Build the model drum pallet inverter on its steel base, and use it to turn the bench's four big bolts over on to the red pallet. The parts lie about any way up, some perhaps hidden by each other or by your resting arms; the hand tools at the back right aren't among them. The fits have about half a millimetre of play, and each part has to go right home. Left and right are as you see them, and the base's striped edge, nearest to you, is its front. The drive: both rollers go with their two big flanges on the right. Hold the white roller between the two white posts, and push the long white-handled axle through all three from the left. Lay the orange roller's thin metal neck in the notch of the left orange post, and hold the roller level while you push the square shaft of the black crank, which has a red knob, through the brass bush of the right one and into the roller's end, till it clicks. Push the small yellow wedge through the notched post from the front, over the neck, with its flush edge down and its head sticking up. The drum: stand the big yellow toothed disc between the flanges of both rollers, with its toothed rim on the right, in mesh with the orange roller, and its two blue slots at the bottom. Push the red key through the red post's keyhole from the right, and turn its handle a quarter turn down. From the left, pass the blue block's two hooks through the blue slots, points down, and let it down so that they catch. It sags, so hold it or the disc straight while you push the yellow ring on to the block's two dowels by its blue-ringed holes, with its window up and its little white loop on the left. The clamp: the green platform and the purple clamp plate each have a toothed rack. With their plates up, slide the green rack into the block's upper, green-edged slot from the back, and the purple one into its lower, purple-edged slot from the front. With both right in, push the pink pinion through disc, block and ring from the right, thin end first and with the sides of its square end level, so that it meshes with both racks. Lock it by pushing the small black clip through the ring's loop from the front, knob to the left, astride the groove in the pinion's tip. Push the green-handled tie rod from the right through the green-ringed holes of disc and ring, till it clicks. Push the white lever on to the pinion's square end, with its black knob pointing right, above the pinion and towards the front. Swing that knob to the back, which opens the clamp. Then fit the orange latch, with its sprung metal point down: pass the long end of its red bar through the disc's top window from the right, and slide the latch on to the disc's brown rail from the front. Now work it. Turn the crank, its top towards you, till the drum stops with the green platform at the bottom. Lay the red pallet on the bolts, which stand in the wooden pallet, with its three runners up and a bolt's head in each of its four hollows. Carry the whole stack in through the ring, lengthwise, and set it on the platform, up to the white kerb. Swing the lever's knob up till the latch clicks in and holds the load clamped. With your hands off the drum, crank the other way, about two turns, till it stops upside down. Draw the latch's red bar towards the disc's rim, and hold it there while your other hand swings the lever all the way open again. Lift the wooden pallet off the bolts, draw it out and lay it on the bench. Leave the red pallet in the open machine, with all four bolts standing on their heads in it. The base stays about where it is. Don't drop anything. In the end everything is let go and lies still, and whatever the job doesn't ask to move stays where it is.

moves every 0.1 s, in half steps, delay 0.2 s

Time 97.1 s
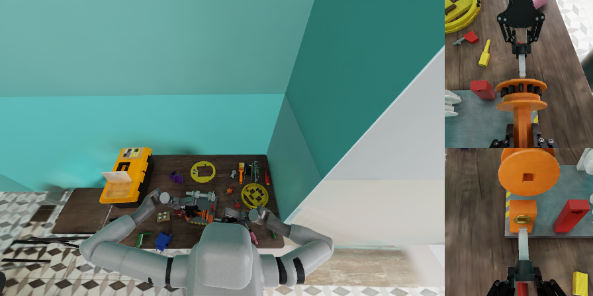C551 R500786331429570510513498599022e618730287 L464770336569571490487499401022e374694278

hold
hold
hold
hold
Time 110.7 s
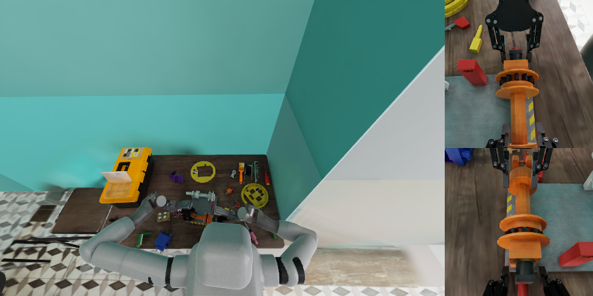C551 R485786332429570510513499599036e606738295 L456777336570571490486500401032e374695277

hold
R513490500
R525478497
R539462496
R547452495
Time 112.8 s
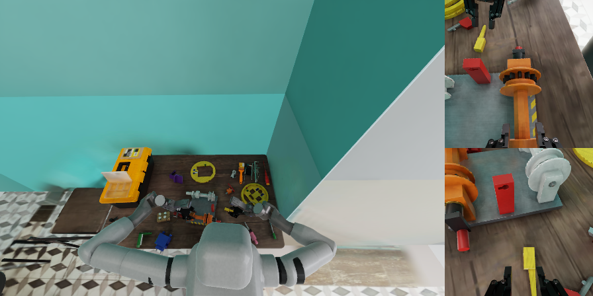C551 R511789349434571525536500593030e619729284 L456777336570571490486501401032e373695276

R510506509
R504502505
hold
hold
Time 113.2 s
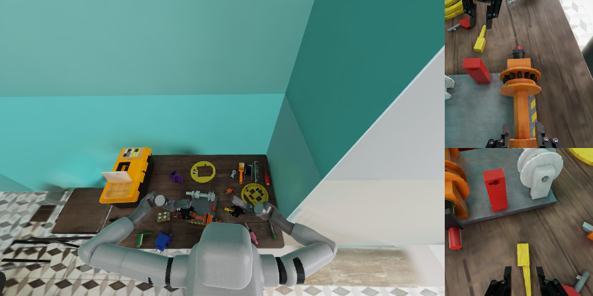C551 R513790350435571527538500593030e619730284 L456777336570571490486501401032e373695276

hold
R491512505
R482522509500498500500
R477524508
R481518507501496502500
R487512505
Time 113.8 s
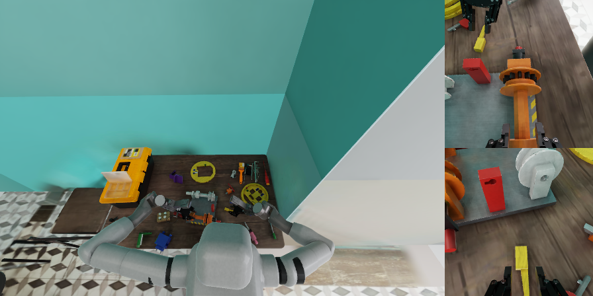C551 R510793352435571527537500593030e617732286 L456777336570571490486501401032e373695276

R491512503
R488510502
R488512502
R489512504
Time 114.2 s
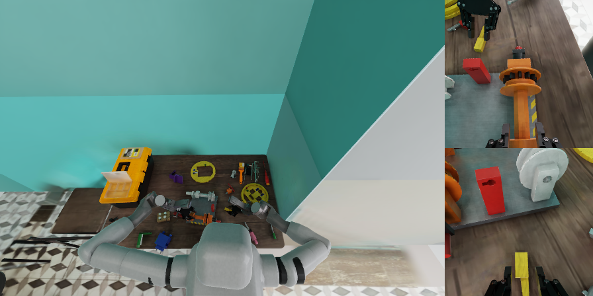C551 R508796353434570526536500593030e615734287 L456777336570571490486501401032e373695276

R491510503
R492506501502500499471
R496502500502500499471
R497502497500500500483
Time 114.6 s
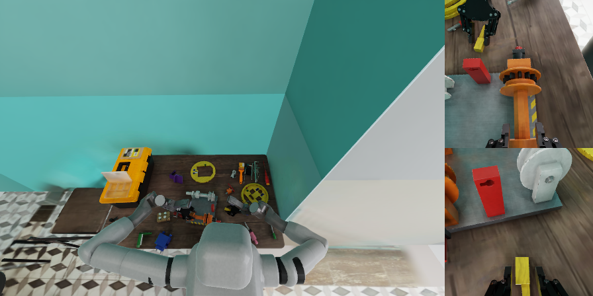C551 R507797354434570527537499593017e613735288 L456777336570571490486501401032e373695276

R499502496500500500485
R499502496500498500485
R499502496500498500485
hold
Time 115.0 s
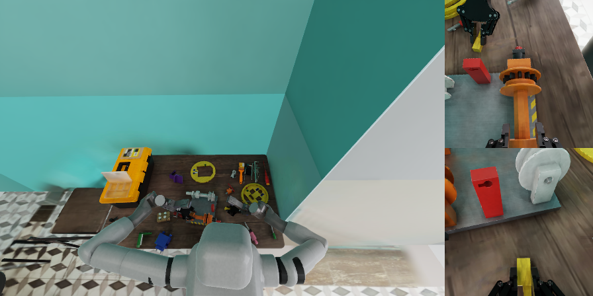C551 R506797354434570527536499593017e613735288 L456776336570571490486501401032e373695276

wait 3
R489460498498498507490 L507474506510510498500
R480420497497496516490 L512448510520520497500
R468396499500496523490 L516428515526526497494
R463400497500496528490 L516420515526526497494
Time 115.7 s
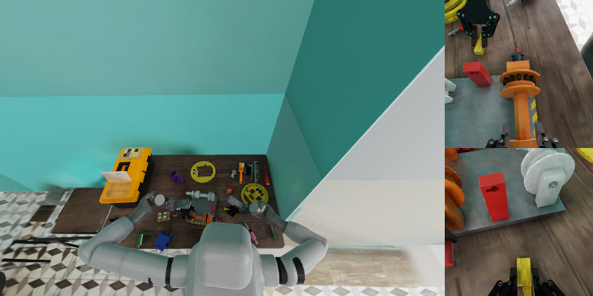C551 R504790352430567524535503594017e614734288 L457772337570571490479507403032e373694276

R457406492497494533490 L519416517526526497500
R457410492497494533490 L517416517526526497500
R459418492497494531490 L516420515526526497500
R455418489497492533490e485524495 L519422517526526497500
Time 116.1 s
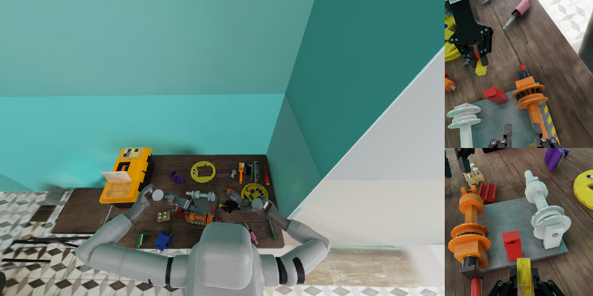C551 R496771351416550520530512595017e614734288 L460755339570571490461525411027e373693276

R457424488497492533490e481528494 L519432517524526495500
R460430489497494533490 L519438517524526495500
R466440489499492532490 L516452515525524497500
R469444490499490532490 L516458515526526497500
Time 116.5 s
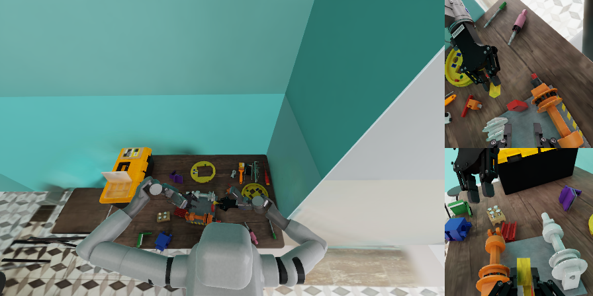C551 R488757349406532515522519596017e612737288 L463743342570571489448539424027e374690279

R475450494498488530490 L516468515525526497500
R479452495500486530490 L516476515525526497500
R489450506505488524490 L516484513522522496500
R496452512506488517490 L512490510516518498500
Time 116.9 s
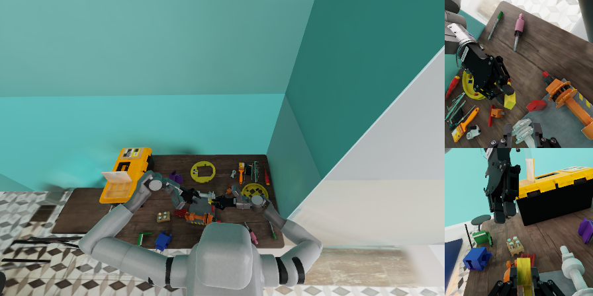C551 R481745346400507505506523597017e608741289 L466734345570571489435555447027e376688284

R501452515509490512490 L511496507513514500500
R500466513505494509490 L508500505508510499500
R501480508 L512496509514516497500
R500492504 L515492512520520497500
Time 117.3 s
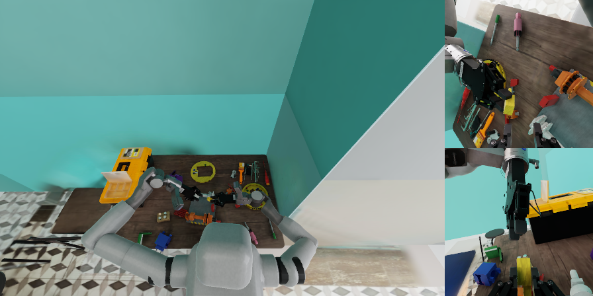C551 R481737348400498497497519598017e605742292 L468732346569571489431560460027e377687287

R501494502 L511494507512514498500
R501496502 L508494504506510500500
R501496502 L508494505508510499500
R501496502 L508490505510510498500
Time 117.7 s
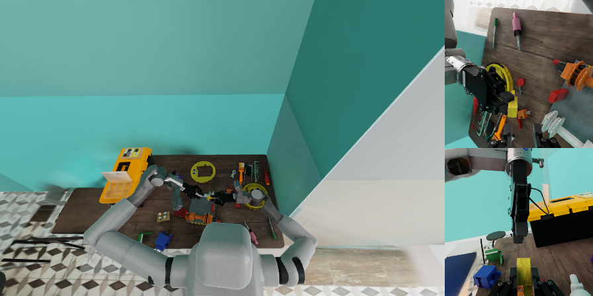C551 R481737348400498497497519598017e604742293 L470730348569571488429565474027e378686290

R501496502 L508490504508510499500
R501496502 L508490505508510499500e508486510
R500496500 L506494504506506498500e505486507
R500496500
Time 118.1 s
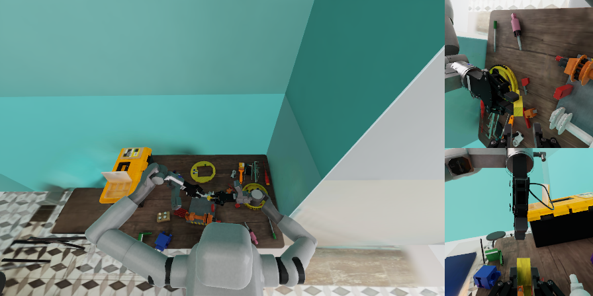C551 R481737348400498497497519598017e604742293 L472728349569571488428568484027e379686291

R498496501
R498496501
R500496500
hold
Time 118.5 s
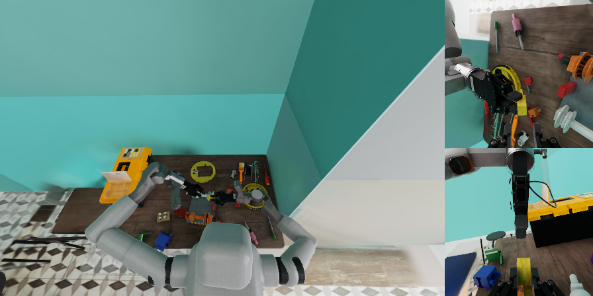C551 R481736348400497497497519598017e604742293 L472728349569571488428568485027e380684292

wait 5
L513512500
L523522498
L523524492
L519520493
L516514496498498501500
L513512495
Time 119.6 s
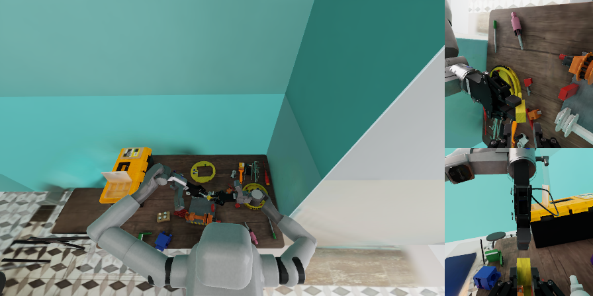C551 R481736348400497497497519598017e604742293 L476732349569571489428568485027e380685293

L511510496
L511512496
L511512496
L511510496
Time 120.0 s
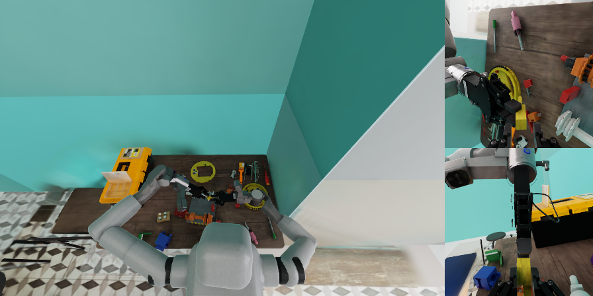C551 R481736348400497497497519598017e604742293 L478734349569571489428567484027e381686294

L508506497499502498474
L503502497499502498474
L502502499498500501486
L499502498498500501488
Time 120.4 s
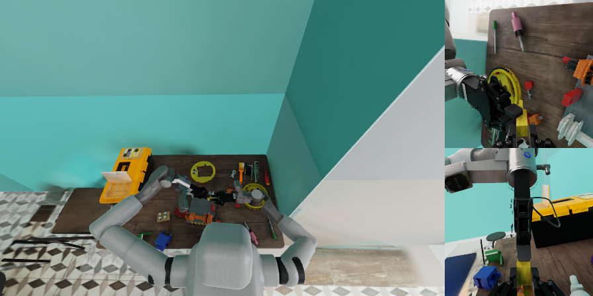C551 R481736348400497497497519598017e604742293 L479735348570571488428568484013e381686295

L499502498500500500488
L500502500500500500488
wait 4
R500500500500500500516
R500500500500500500516
R500500500500500500513
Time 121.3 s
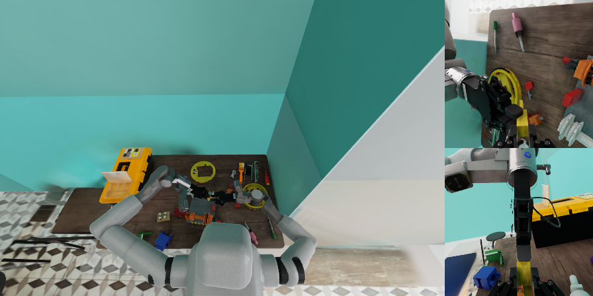C551 R481736348400497497497519598018e604742293 L479735348570571488428568484013e381686295

hold
hold
hold
hold
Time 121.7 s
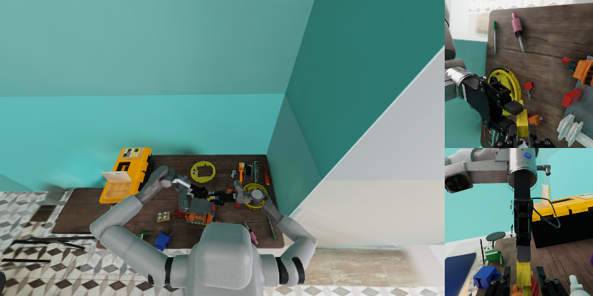C551 R481736348400497497497519598031e605742292 L479735348570571488428568484013e381686295

R514516497
R530530495
R545550494
R549558495
R543552495
R523530498 L480488499498490490490
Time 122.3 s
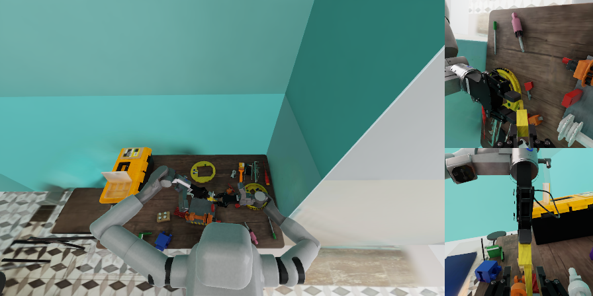C551 R488743347400496497496518598031e608741289 L479735348570571488428568484013e380686294

R507510502 L460476500496480482490
L458488496494472477490
L470502488494470477490
L473514480492472477490
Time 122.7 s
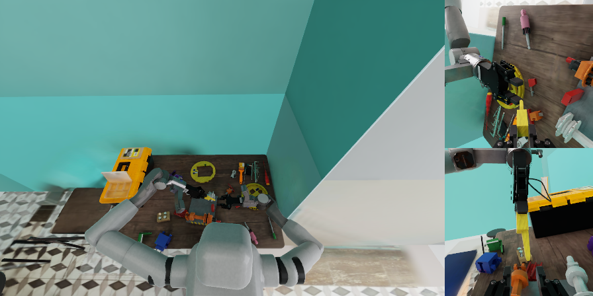C551 R491746346400497497497519598031e609741287 L474732349578563496439575475013e377689285

L475516479492472477490
L477520479490470478490
L479520478489470476490
L479522478489472476490
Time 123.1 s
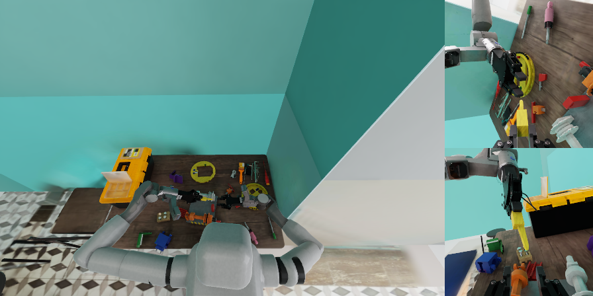C551 R491747347400497497497519598032e609741287 L469734345586549510458582460013e372694269

L479524478490472478490
L481524477490472478490
L483524476491472476490
L481526477491472476490
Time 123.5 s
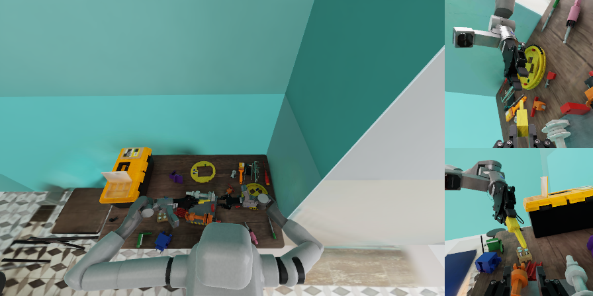C551 R491747347400497497497519598032e609741287 L465738342590535526482584449013e372696254

L480526475489472476490
L481526477489470476490e509482456
L481526477488472474490e509478467
L481530473487474477490
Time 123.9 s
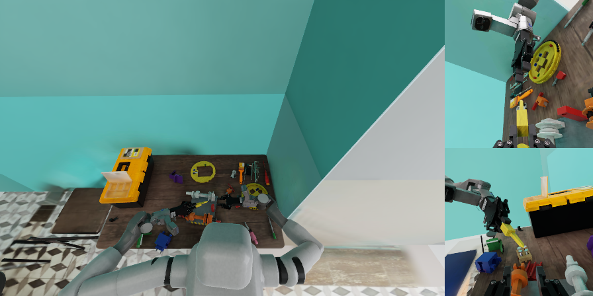C551 R491747347400497497497519598032e609741287 L462741339588522541505583445013e373696244

L480532473487472477490
L482530475488472474490
L482530475488472474490
L482530475489472476490e493484526
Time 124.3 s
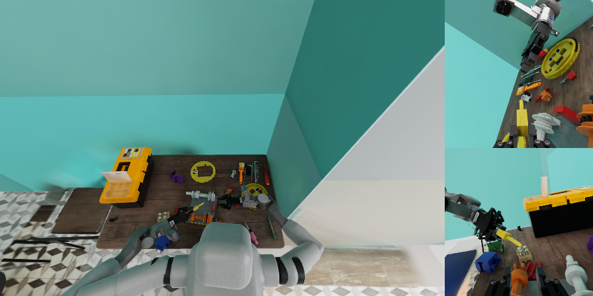C551 R491747347400497497497519598032e609741287 L457746334580509559534575443013e375693239

L482532475489474476490e489486545
L486536469488476474490
L483538470488474474490
L483538470487476475490
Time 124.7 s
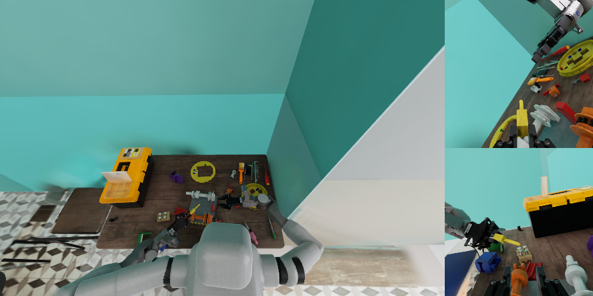C551 R491747347400497497497519598032e609741287 L452751330567498574558564449013e373692245

L485538469487478477490
L485540469489476476490e495542598
L488544466488478474490
L489546466486480473490
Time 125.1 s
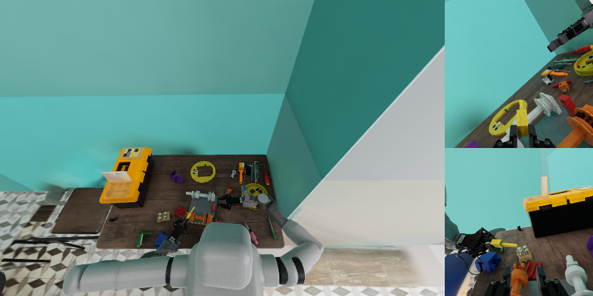C551 R491747347400497497497519598032e609741287 L447757326549492587578549460013e372698257

L486544467487478475490
L472546465487470471490e512566406
L461556457484462463490e522574379
L448568451481456460490e529576364
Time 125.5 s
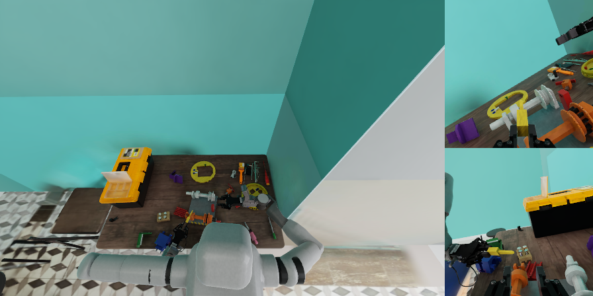C551 R491747347400497497497519598032e609741287 L447762322542491590586536464013e373707262

L436574449479454461490e534568360
L431572451479456467490e534550366
L435568458480464475490e531532386
L453556470484476485490e524516421
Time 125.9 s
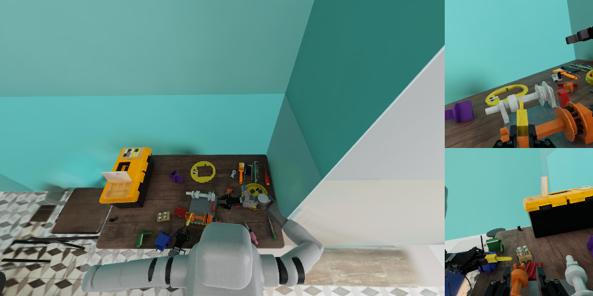C551 R491747347400497497497519598032e609741287 L446767319530490595594519472013e375716253

L477534485489490493490
L492518496493496494490
L496516500495496493490e511506472
L497516499498496494490e515506465
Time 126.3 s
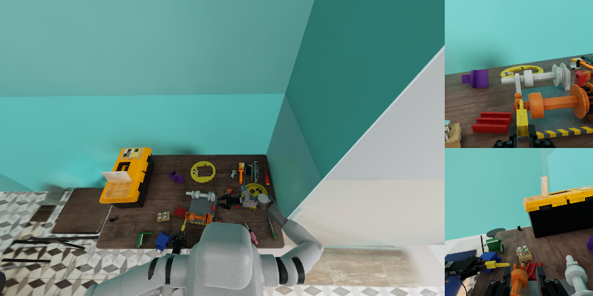C551 R491747347400497497497519598032e609741287 L438777314516498599599506484013e379720239

L492514496496496495490
L495516498496498495490
L497510499e511502472
L498504501e511500472
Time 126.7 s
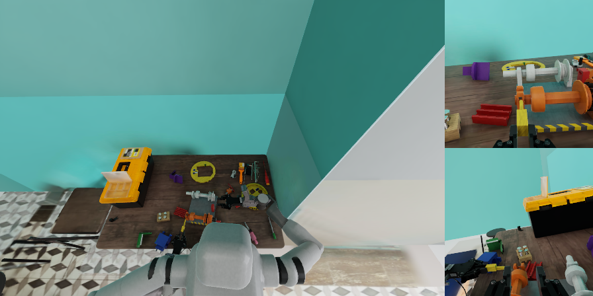C551 R491747347400497497497519598032e609741287 L438780314514500599599502486013e381721235

L493500498
hold
hold
hold
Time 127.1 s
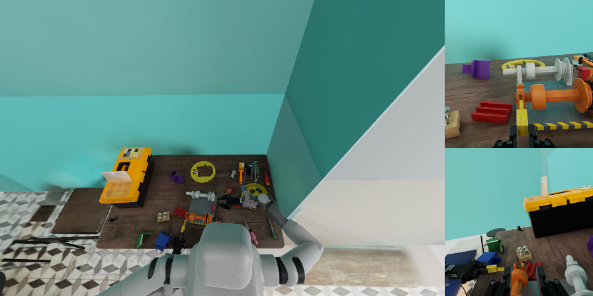C551 R491747347400497497497519598032e609741287 L438781314514500599599501486013e382721233

hold
L500500506499498498490
L500498513
L503494514
L502496512e507498485
L501498508e509498479
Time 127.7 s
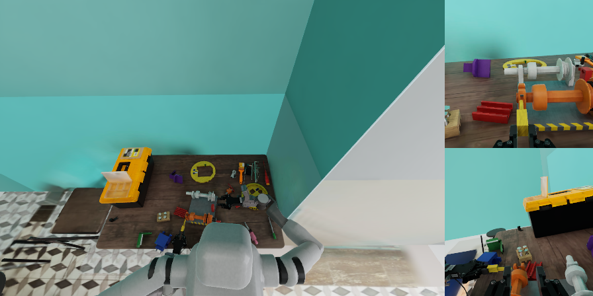C551 R491747347400497497497519598032e609741287 L438780315513500599599500487013e382721232

L498500505
L500500504
L502500506
L503498508
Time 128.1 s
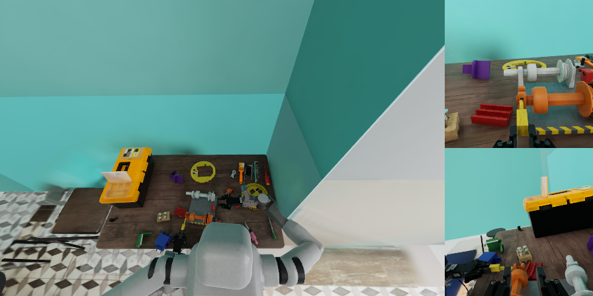C551 R491747347400497497497519598032e609741287 L438780316513500599599500487013e383721230

L502498510
L501498508e506500487
L501498508e508500486
L500500504
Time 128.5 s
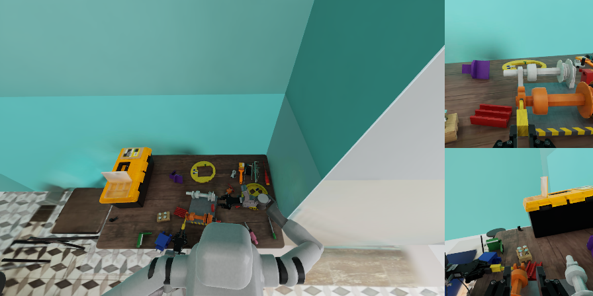C551 R491747347400497497497519598032e609741287 L438780318514500599599500486013e384722230

L500500506
L500500506
L500500513
L502500516
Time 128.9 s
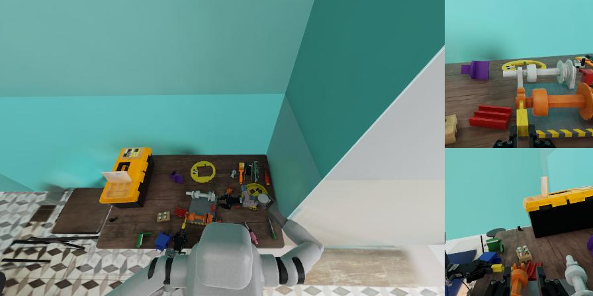C551 R491747347400497497497519598032e609741287 L438780319514500599599500486013e384722229

L502498516
L501500515
L500500517
L501500515
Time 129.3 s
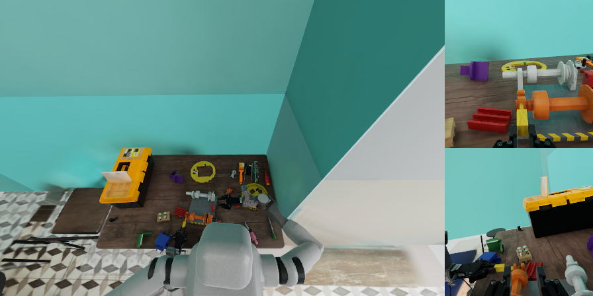C551 R491747347400497497497519598032e609741287 L439780321514500599599500486013e384723230

L501500515
L502500516
L502500516
L500500513
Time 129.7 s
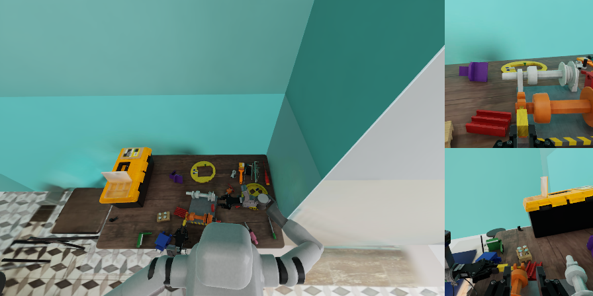C551 R491747347400497497497519598032e609741287 L439781324514500599599500486013e385724230

L500500511
L500500511
L499500509
L501500508
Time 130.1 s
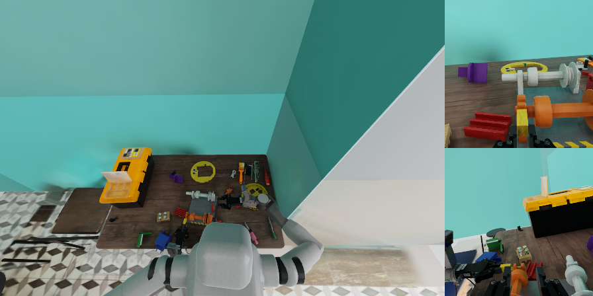C551 R491747347400497497497519598032e609741287 L439781326514500599599500486013e385725231

L501500508
L499500509
L498500507
L500500506
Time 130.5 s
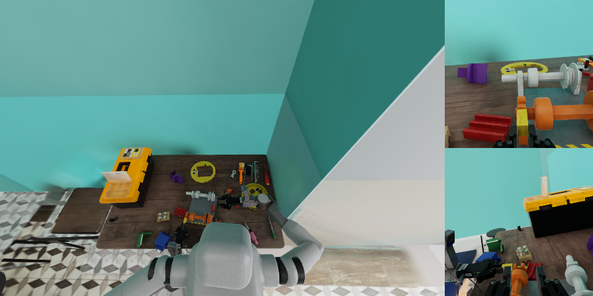C551 R491747347400497497497519598032e609741287 L439781327514500599599500486013e385725231

L501500508
L500500500
hold
hold
